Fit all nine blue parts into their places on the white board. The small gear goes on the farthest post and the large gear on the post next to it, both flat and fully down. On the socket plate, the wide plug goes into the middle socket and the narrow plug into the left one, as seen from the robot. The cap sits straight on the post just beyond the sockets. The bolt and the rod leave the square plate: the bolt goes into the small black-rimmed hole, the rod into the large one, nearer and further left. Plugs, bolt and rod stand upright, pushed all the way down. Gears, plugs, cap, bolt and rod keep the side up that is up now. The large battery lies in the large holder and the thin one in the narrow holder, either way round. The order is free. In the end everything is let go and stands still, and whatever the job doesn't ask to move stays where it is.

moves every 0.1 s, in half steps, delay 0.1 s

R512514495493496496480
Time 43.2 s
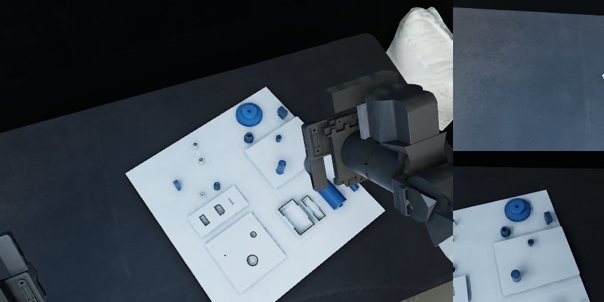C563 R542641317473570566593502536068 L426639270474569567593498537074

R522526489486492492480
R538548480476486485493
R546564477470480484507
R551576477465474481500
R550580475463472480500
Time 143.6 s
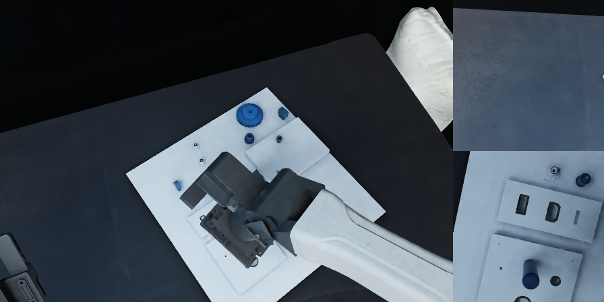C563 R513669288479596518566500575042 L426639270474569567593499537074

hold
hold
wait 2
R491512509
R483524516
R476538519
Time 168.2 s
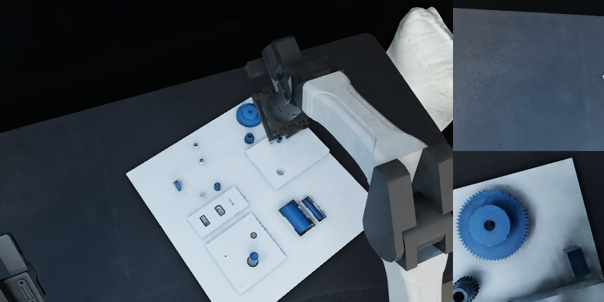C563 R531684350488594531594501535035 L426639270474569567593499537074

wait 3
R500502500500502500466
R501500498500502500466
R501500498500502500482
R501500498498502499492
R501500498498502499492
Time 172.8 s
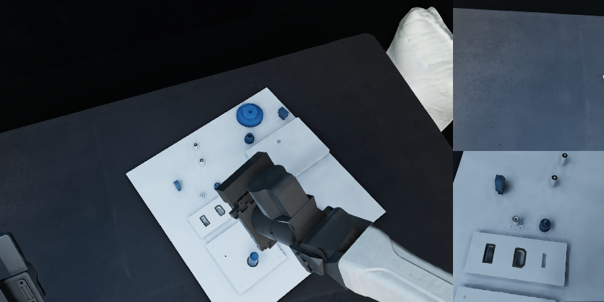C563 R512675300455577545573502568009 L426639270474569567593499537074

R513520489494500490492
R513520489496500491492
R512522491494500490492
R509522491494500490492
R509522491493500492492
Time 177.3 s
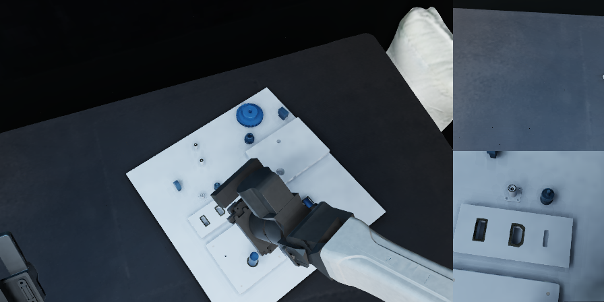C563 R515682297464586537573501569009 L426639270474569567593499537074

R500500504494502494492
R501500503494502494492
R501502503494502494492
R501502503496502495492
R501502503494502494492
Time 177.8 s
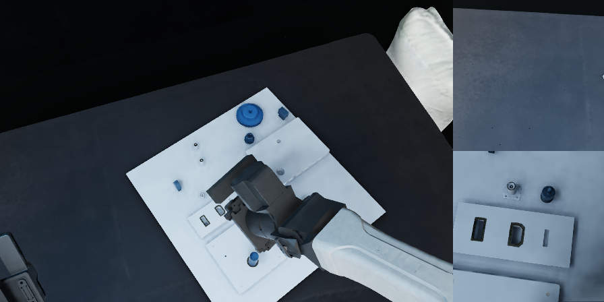C563 R515682298468589533573501569009 L426639270474569567593499537074

R501502503494502494492
R501504503494502494492
R501504503492502493492
R501504503492502493492
R501504503492502493492
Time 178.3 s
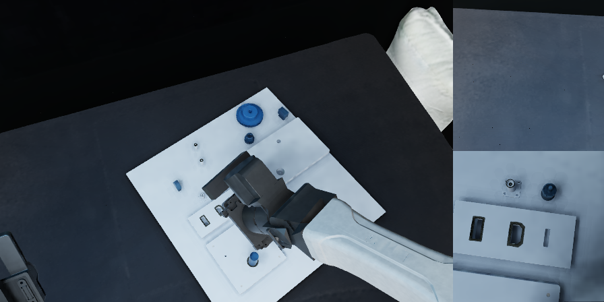C563 R515682298472591529573501569009 L426639270474569567593499537074

R501506503492502493492
R501506503494502494492
R501506503496502495492
R501506503496502495492
R501504503496502495492
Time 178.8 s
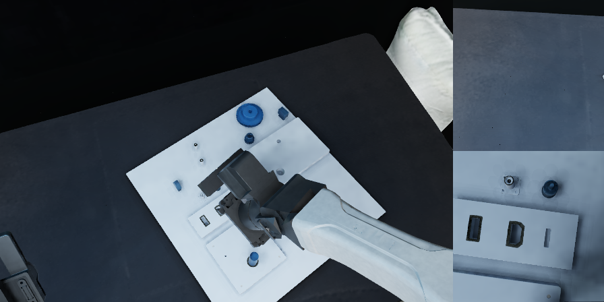C563 R514683298475594525573501569009 L426639270474569567593499537074

R501504503496502495492
R501504503496502495492
R502504501
R502504501
R502504501
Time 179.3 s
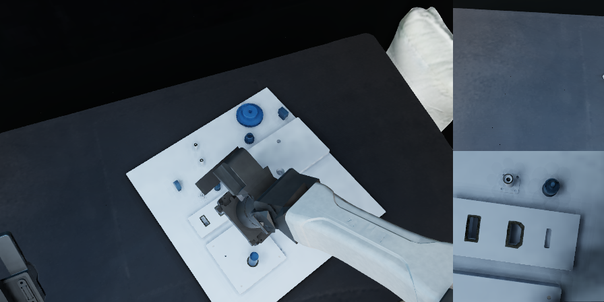C563 R514683298477595523573501569009 L426639270474569567593499537074

hold
hold
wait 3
R502500501500500500520
R502500501500500500519
R502500501500500500517
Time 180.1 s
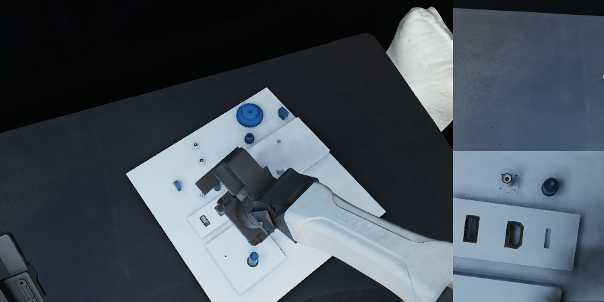C563 R514684298478595523573501568031 L426639270474569567593499537074

hold
hold
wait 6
R503482499
R504464497
R505442507502502501500
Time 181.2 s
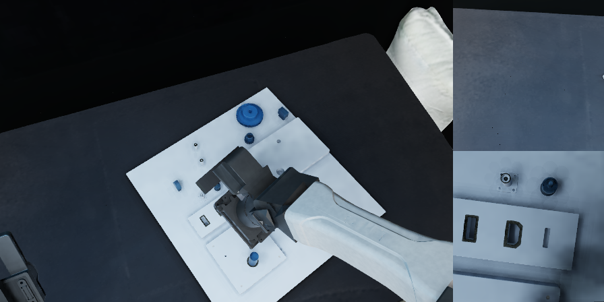C563 R515682298479595522573501568028 L426639270474569567593499537074

R505426521506502506500
R504438552513508509500
R506454574517510511500
R509470575516510509500
R510484578514510508500
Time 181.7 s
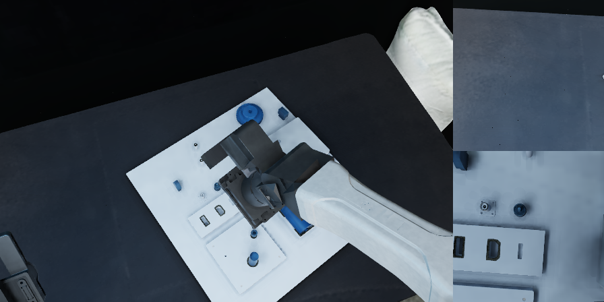C563 R516673308476593529578501562028 L426639270474569567593499537074

R509496580511510506500
R510502574510510503500
R509500575509510505526
R508498577511510506526
R508496577511510506513
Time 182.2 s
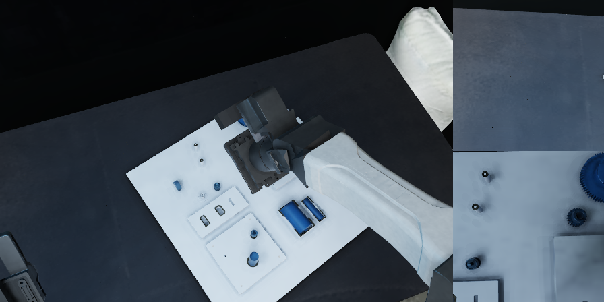C563 R518672326474588539584500554057 L426639270474569567593499537074

R511498576512512504500
R508498577511512506500
R509500575511512506500
R510500569509510505500
R507502558507510504500
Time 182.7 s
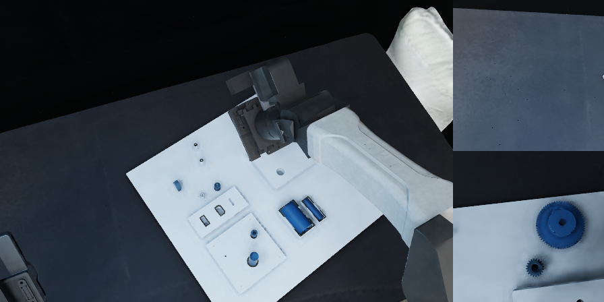C563 R520672343474583549589500546054 L426639270474569567593499537074

R506500549505508503500
R502502538504508502500
R503500533504508502500
R501502523502506501500
R503502520
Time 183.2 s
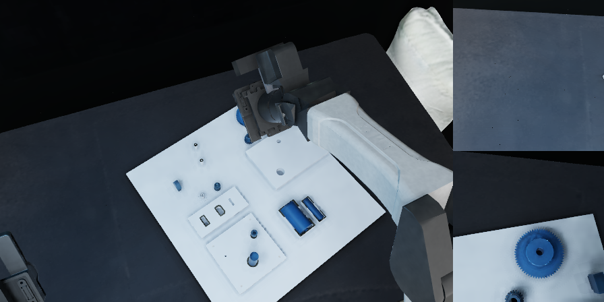C563 R520671351474581553590501543054 L426639270474569567593499537074

R504502518502504501500
R504504518502506501500
R504506518
R503506520502506501500
R503504515
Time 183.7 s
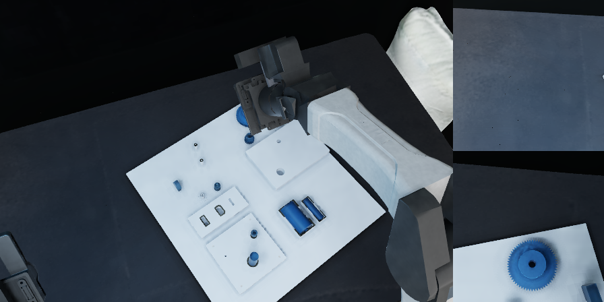C563 R521671354475580554591501541054 L426639270474569567593499537074

R502504508
R502504505
R500504504
R500504504
R501504503
R502504501
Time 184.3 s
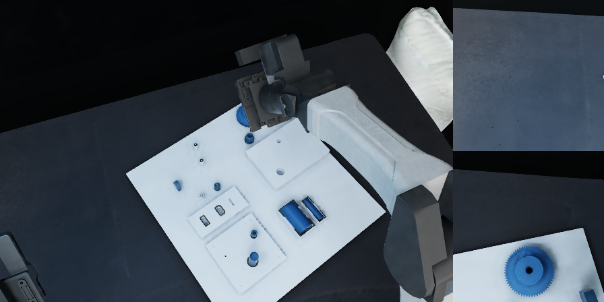C563 R521671355475580555592502540054 L426639270474569567593499537074

hold
hold
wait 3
R494512515
R488526530
R484538539
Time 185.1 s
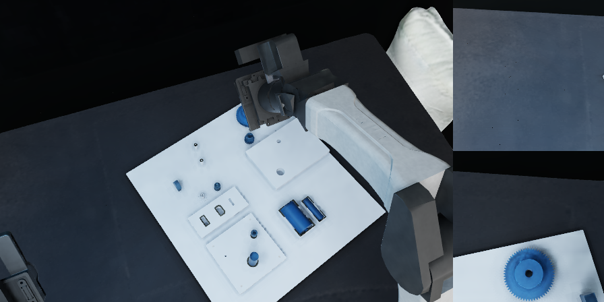C563 R520673358475579555592502540054 L426639270474569567593499537074

R485540537
R487528527
R489518524
R490512522
R490512522
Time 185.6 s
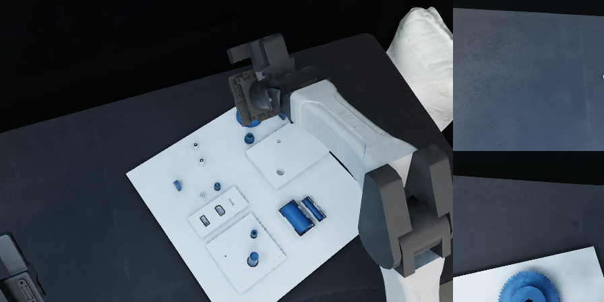C563 R517680364475580555592501539054 L426639270474569567593499537074

R491514516
R493516512
R495512509
R495512509
R494512511
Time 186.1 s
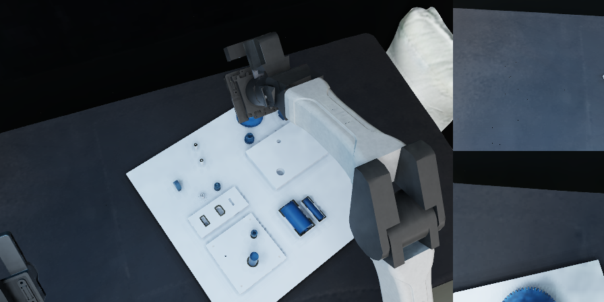C563 R516682367475580555592501539054 L426639270474569567593499537074

R494512511
R496510507
R497506501
hold
hold
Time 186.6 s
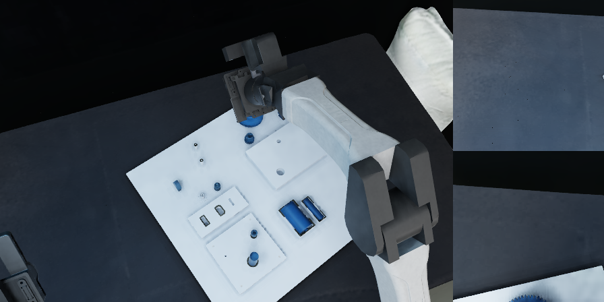C563 R515684368475580555592501539054 L426639270474569567593499537074

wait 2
R498502499501498498460
R499502497501498498460
R499502497501498498462
R500504496498498499472
R502504496498498499472
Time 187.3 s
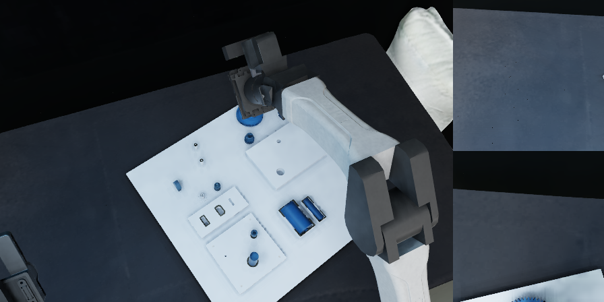C563 R515683369475579556592501539029 L426639270474569567593499537074

R500504496498498499472
R500504496
R500504496
R500504496
R500504496
R502504496
R502504496
R500504496
R500504496
R502504496
R502504496
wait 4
R501498498
R500494500
R499486502
R499478502
R497468505
R493458512
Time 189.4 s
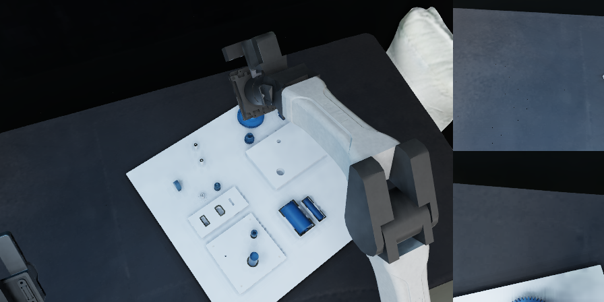C563 R516683367476581553592501540029 L426639270474569567593499537074

R491450520505502503490
R487440532512502504490
R486442534513500505490
R487448527511500506490
R478452511509500505490
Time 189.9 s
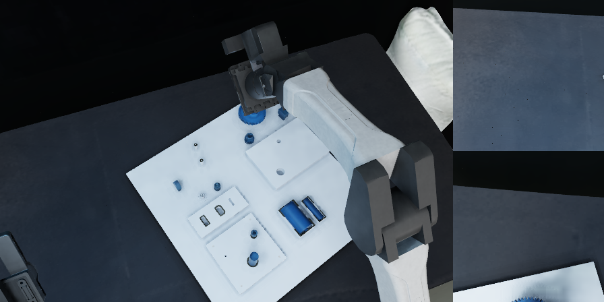C563 R516678367477582552592501540029 L426639270474569567593499537074

R466450495509500505490
R445454484509492505490
R421452473510486507490
R431452476510486507490
R442454464515486510490
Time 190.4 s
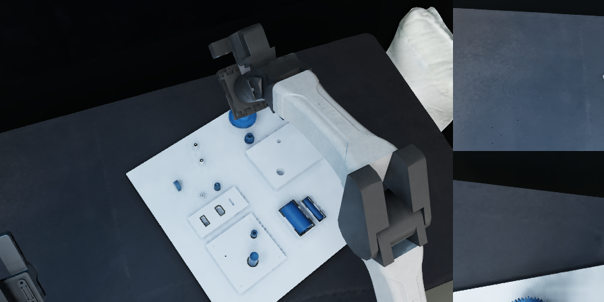C563 R507678362474583550589500546029 L426639270474569567593499537074

R450454453520486513490
R465448456518488512490
R460438449521486516490
R456436442528484520490
R464440444523486517490
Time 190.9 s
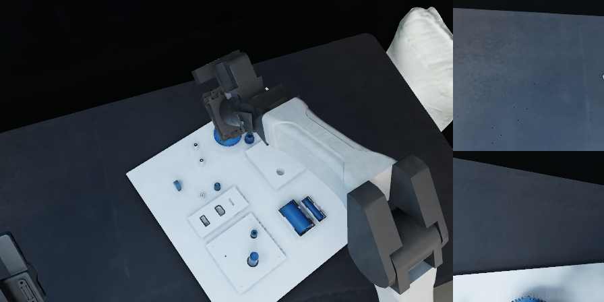C563 R501679352465576555585501553029 L426639270474569567593499537074

R463446439523486517490
R461450442524486518490
R469454444521488516490
R469452452519488515490
R472450464519490515490
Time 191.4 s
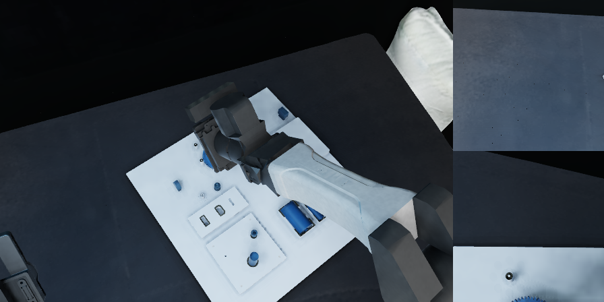C563 R496679338455568558580501560029 L426639270474569567593499537074

R475450471520492513490
R479450484517494511490
R480460498510496507490
R478464511506498506490
R476468514504500505490
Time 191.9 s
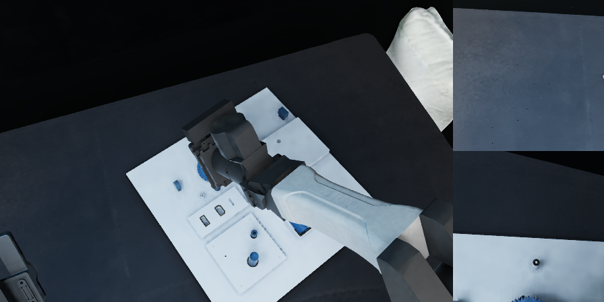C563 R494679333452565558577501563029 L426639270474569567593499537074

R475466516506500506490
R469466524506498506490
R469470529506500506490
R467474532505500503490
R469478529
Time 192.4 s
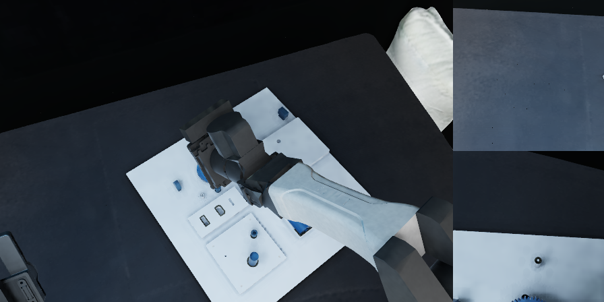C563 R493680333452567557577501564029 L426639270474569567593499537074

R472478526505500503490
R478480520
R479480518504500505490
R479480518504500505490
R479480518504500505490
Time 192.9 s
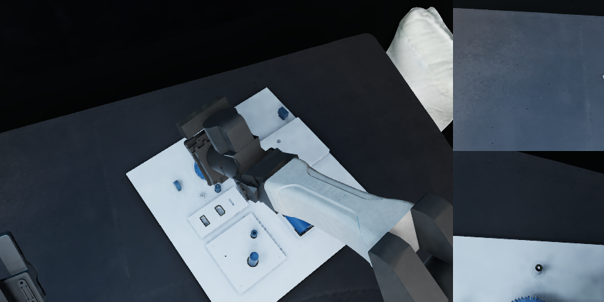C563 R493679334452567557577501564029 L426639270474569567593499537074

R479480518504500505490
R483482514505500503490
R489484508
R493486505
R497488505
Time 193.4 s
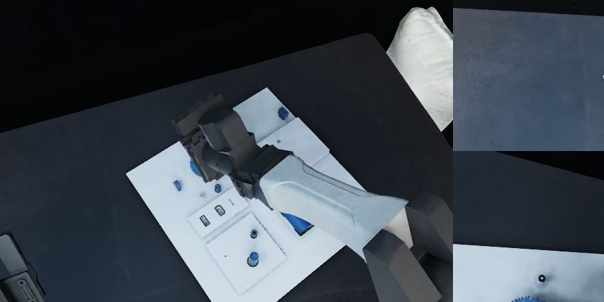C563 R490678335452566557577501564029 L426639270474569567593499537074

R500490504
R500492504
R499494502
R499496502
hold
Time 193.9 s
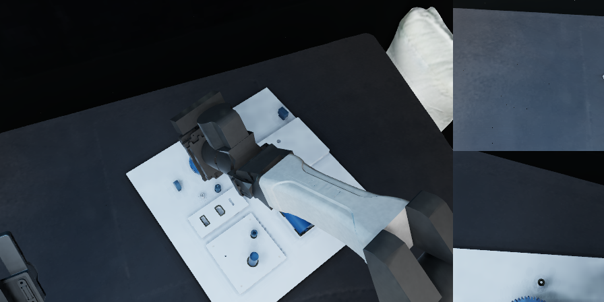C563 R490678336452566558577500564029 L426639270474569567593499537074

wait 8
R497498501
R496500500501498503490
R495504502
R496510500
R499518497
R500522496
R501524494
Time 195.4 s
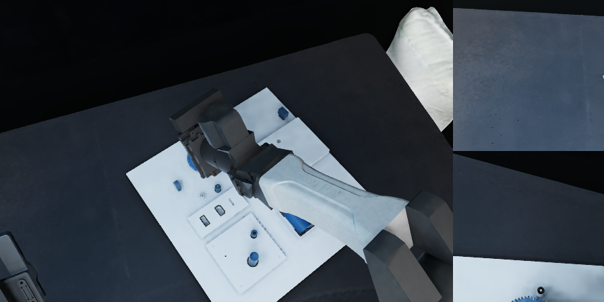C563 R489676337450563560577500564029 L426639270474569567593499537074

R504526493495498497490
R504526493493498496490
R504526493493498496490
R504524493495498497490
R503516495
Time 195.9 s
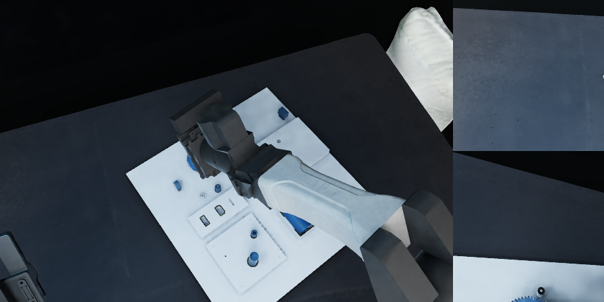C563 R489678337451564559577500564029 L426639270474569567593499537074

R503510495
R503508495
R505508496
R505508496
R505508496
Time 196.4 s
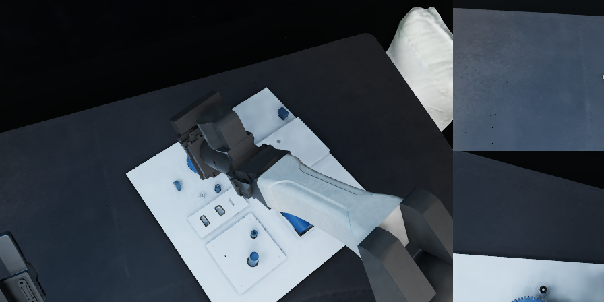C563 R489678337450564558577501564029 L426639270474569567593499537074

R505508496
R505508496
R505508496
R502506496
R501504498
R503504499
R503504499
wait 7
R504504500
R507508504498502499490
R505506503
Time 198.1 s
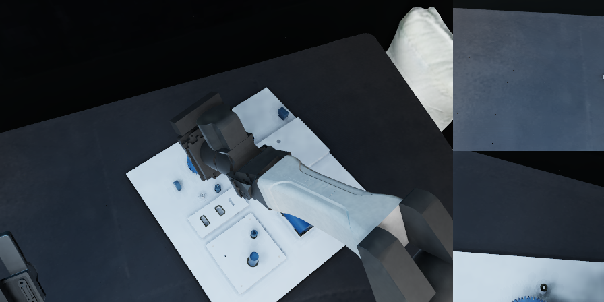C563 R489679337450564558576501565029 L426639270474569567593499537074

R504508505496502498490
R503508506
R501508507
R501508507
R498508508496502495490
R498508508492502493490
R498508508490502493490
R498508508489502492490
R498508508490502490490
R499508506490502490490
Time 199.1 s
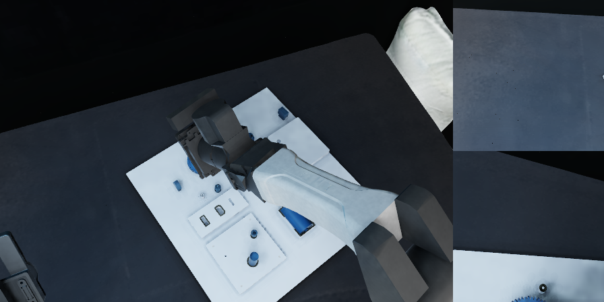C563 R489679337453570555576501564029 L426639270474569567593499537074

R499508506490502490490
R499504506490502490490
R499502506489502492490
R499502506489502492490
R499502506490502490490
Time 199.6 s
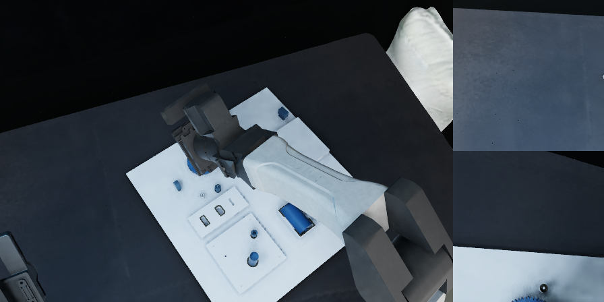C563 R488681338458576549576501564029 L426639270474569567593499537074

R499500506492502493490
R499500506
R500498504
R502496505
R500496504
